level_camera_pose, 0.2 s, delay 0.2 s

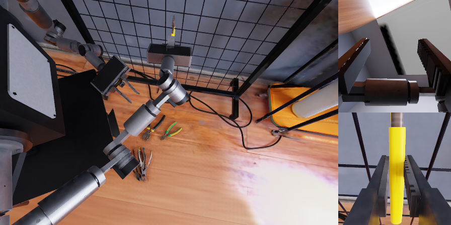R 27 518 546, 10 38 92, 99 0 -10, 11. L -139 597 313, 74 15 -66, 66 -35 66, 42. Camera 991, 2 93 37, 100 -3 0
R507629386510538592599500490011 L465649328574515434566465566042

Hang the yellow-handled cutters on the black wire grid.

R507629386510538592599500490026
